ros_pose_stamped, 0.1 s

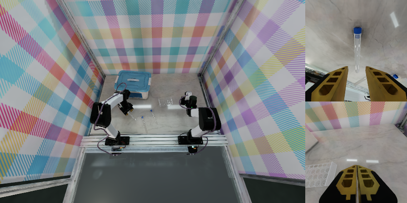R 383 -287 85, 88 16 -45, 11 -99 -13, 0. L 244 225 59, -13 -10 -99, 72 -70 -3, 36. Camera -173 -3 963, 51 1 -86, -1 -100 -2
right_pose: {position: {x: 0.3832, y: -0.2874, z: 0.0847}, orientation: {x: -0.850, y: -0.015, z: -0.519, w: 0.085}}
right_gripper: {position: 0.0000}
left_pose: {position: {x: 0.2442, y: 0.2245, z: 0.0591}, orientation: {x: 0.918, y: 0.388, z: -0.081, w: 0.019}}
left_gripper: {position: 0.0358}

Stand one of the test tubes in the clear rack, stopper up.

right_pose: {position: {x: 0.3838, y: -0.2865, z: 0.0854}, orientation: {x: -0.849, y: -0.017, z: -0.521, w: 0.086}}
left_pose: {position: {x: 0.2524, y: 0.2219, z: 0.0258}, orientation: {x: 0.913, y: 0.388, z: -0.113, w: 0.058}}
left_gripper: {position: 0.0360}
